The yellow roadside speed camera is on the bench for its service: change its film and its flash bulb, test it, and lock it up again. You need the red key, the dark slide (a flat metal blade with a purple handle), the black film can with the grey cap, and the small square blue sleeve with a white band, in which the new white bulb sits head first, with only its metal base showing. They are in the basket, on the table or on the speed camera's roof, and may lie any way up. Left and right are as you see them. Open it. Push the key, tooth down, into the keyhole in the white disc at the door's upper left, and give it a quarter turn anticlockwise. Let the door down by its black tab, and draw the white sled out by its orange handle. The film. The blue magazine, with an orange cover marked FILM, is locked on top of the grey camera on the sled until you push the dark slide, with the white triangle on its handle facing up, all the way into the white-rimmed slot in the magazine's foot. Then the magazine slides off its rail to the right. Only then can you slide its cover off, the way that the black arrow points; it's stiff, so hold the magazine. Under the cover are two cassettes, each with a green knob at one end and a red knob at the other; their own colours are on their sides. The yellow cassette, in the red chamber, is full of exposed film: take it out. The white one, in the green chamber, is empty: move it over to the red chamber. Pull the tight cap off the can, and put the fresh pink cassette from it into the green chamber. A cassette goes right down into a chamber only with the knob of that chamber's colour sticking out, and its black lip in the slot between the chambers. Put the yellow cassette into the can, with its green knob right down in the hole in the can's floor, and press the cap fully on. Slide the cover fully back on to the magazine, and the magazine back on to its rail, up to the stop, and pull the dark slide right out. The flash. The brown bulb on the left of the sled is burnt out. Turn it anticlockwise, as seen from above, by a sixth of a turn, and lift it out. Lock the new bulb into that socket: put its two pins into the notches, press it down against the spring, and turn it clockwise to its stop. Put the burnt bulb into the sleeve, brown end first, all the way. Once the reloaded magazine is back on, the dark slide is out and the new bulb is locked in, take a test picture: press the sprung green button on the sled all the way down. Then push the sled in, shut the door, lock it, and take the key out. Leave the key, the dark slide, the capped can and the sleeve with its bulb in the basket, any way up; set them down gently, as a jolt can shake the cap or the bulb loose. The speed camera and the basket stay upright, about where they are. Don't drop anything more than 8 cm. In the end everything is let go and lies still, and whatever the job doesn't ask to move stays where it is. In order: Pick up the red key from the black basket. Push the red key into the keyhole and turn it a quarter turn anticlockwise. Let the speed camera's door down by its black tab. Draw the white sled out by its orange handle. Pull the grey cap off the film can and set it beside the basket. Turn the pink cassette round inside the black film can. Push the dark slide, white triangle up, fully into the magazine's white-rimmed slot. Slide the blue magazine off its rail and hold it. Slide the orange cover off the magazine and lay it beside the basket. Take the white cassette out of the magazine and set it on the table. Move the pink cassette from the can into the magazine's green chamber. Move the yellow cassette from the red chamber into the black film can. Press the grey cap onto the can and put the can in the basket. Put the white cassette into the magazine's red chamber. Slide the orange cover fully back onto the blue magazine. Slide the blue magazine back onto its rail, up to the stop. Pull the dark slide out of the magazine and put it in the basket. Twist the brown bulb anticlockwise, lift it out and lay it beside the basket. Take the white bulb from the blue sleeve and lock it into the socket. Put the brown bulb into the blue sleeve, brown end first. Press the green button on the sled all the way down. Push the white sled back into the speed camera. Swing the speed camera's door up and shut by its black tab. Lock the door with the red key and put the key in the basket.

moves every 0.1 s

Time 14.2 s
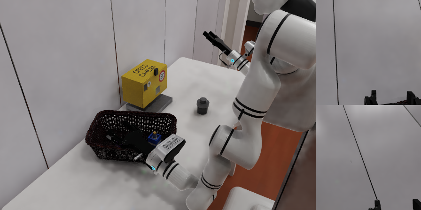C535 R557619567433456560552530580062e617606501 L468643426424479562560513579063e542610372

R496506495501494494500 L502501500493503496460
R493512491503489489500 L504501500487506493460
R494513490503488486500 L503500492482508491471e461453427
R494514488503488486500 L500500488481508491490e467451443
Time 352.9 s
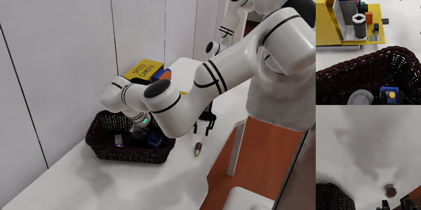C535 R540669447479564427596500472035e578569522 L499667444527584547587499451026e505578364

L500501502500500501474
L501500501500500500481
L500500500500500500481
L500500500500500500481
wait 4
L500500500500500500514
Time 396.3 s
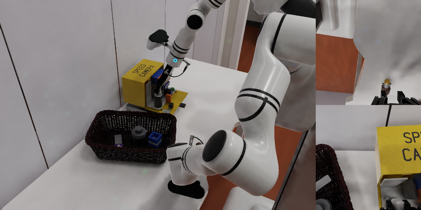C535 R501648487465592518545500589022e561529460 L533671427523564574404500530025e531580332

Re500500499 Le499499500
R501500500500505500490
R501500500500505500490e501502496 Le500499500
Re500500500 Le500500500
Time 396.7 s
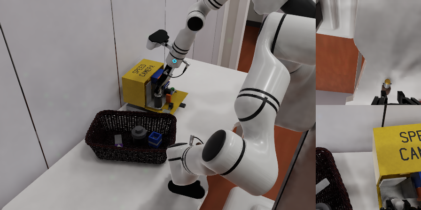C535 R501648487466592520550499587022e561530458 L533671427523564574404500530025e530580332

Re499499503 Le500500500
Re499499504 Le500500500
R501500500499504500490
R501500500499504500490e500503497 Le500500500
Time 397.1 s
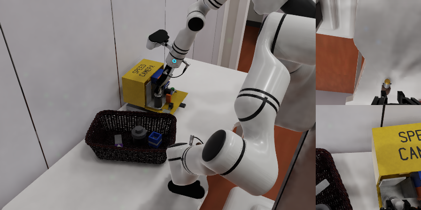C535 R501648487466592521552500585022e561530459 L533671427523564574404500530025e530580332

R501501500e500502499 Le500500500
Re499500502 Le500500500
R500500499500504499490
R500500499500504499490e500502499 Le500500500
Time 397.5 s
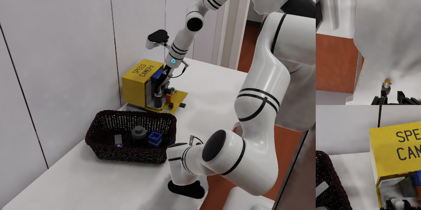C535 R501648487467592522555500583022e561530458 L533671427523564574404500530025e530580332

Re500500502 Le500500500
Re499498504 Le500500500
R501500500500504500490
R501500500500504500490e500501499 Le500500500
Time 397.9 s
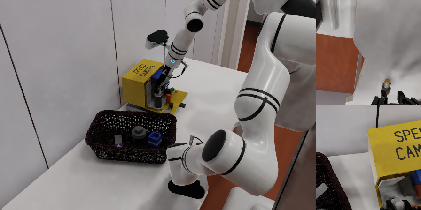C535 R501648487468592523557500582022e561531458 L533671427523564574404500530025e530580332

Re499499502 Le500500500
Re499498504 Le500500500
R500500500500503500490
R500500500500503500490e500501500 Le500500500
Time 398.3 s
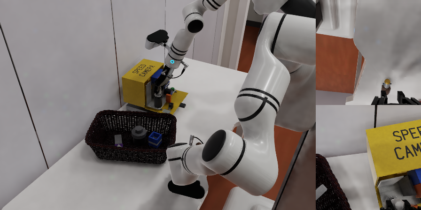C535 R501648487469592524559499580022e561531459 L533671427523564574404500530025e530580332

Re499500502 Le500500500
R500500500500504500490
R500500500500504500490e500501500 Le500500500
Re499500502 Le500500500
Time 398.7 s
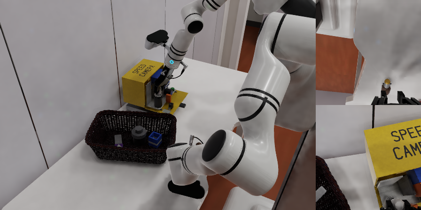C535 R501648487469592525561499579022e560531459 L533671427523564574404500530025e530580332

R500500501500504500490
R500500501499504500490e499501501 Le500500500
R500501500500505500490
R500501500500505500490e500502500 Le500500500
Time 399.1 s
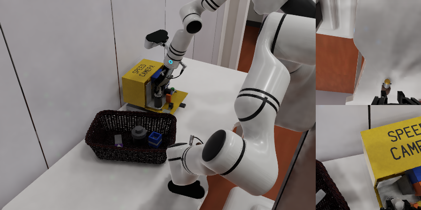C535 R501648487471592526565500576022e560531459 L533671427523564574404500530025e530580332

Re499500503 Le500500500
R500500500500503500490
R500500500500504501490e499501501 Le500500500
R500500500500500500490
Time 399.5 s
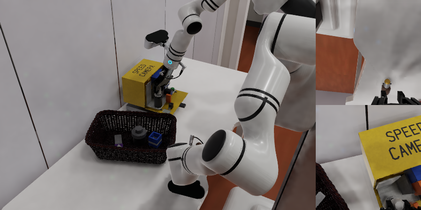C535 R501648487471592527567499574022e560532459 L533671427523564574404500530025e530580332

R500500500500500500490
hold
hold
hold
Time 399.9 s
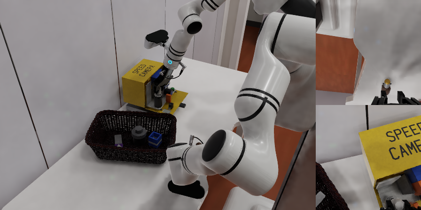C535 R501648487471592527567500574022e560531460 L533671427523564574404500530025e530580332

hold
hold
hold
hold
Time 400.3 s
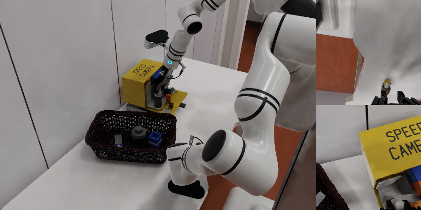C535 R501648487471592527567500574022e560531460 L533671427523564574404500530025e530580332

R500500500500500500515
R500500500500500500515
R500500500500500500513
hold
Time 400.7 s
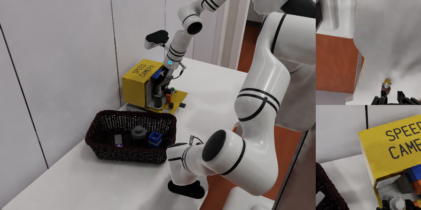C535 R501648486471592527568499574035e560531460 L533671427523564574404500530025e531581332

hold
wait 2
R504490497 L501502499507500498500
R508480492 L502503499515501496500
R513474493499498500500 L508501501511499494500
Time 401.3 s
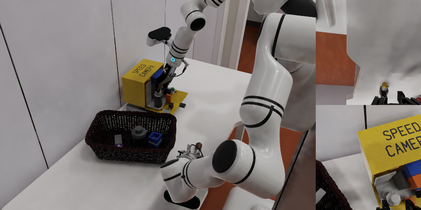C535 R504644485472592527567499574036e562526460 L532673425525555579405498531025e535586333

R519473498497496498500 L509496506505499495500
R520482513496493496500 L502497504
R515492525494491496500
R516499528494493496500 L501499502
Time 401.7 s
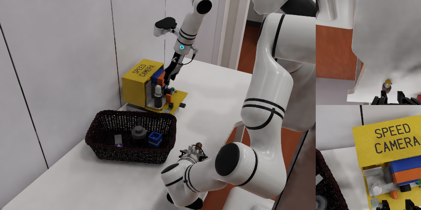C535 R512638491475595518558499581036e564516471 L533672426526553581405500530025e537588334

R515506527496492496500
R515512527497488496500
R512510519498493497500
R506513520500494501464
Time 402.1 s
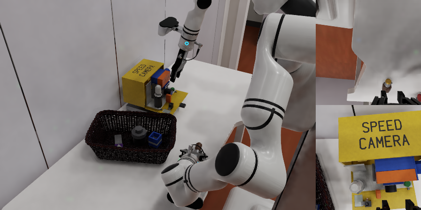C535 R517642500477597512546500589029e564516487 L534672426526552581405500530025e537588334

R502517522502490504464
R506520525502491503478
R503511514501495502500
R501508513501497502500
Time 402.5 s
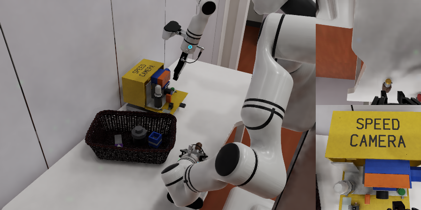C535 R518648507472595511537500593000e563520493 L534672427526552581405500530025e537588334

R499508513502496503500
R502509515502496503500
R502508510501496502500
R502507509500498502500
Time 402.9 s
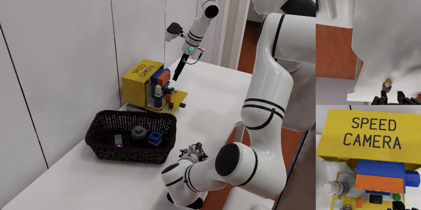C535 R518651512467594512532499595000e563523496 L534672427526552581405500530025e537588334

R500505508501498502500
R501504507
R501505505501498501500
R500505506500498502500
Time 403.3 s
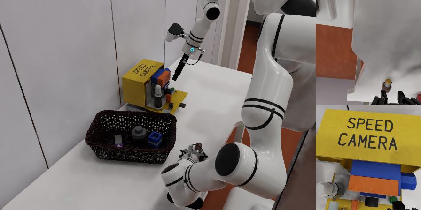C535 R517652515465593512530499595000e562524498 L534672427526552581405500530025e537588334

R501504506500498501500
R502502504
hold
hold
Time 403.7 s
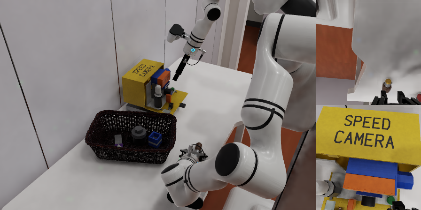C535 R518653516464593511529499596000e563525500 L534672427526552581405500530025e537588334

hold
L501502501
L501504503
L501504504
L500504504
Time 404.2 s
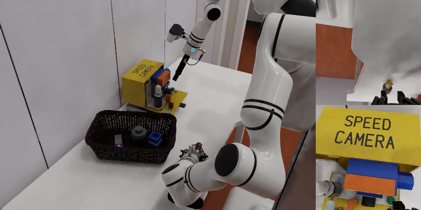C535 R518653516464593511529499596000e563525500 L534673428526552581405500530025e537590335

L501506504
L501505504
L501505504
L501506504
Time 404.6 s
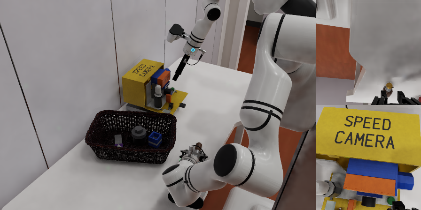C535 R518653516464593511529499596000e563525500 L534676429526552581405500530025e537591337

L501505503
L501505504
L501506504
L501504504
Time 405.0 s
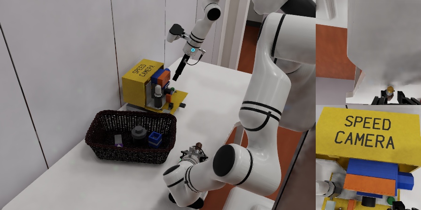C535 R518653516464593511529499596000e563525500 L535677430526552581405500530025e537593338

L501504503
L501504503
L502504504
L501503504
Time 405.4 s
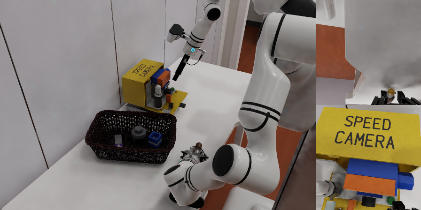C535 R518653516464593511529499596000e563525500 L535679432526552581405500530025e537594339

L501503504
L501503504
L501502503499501500475
L500501501499501500475
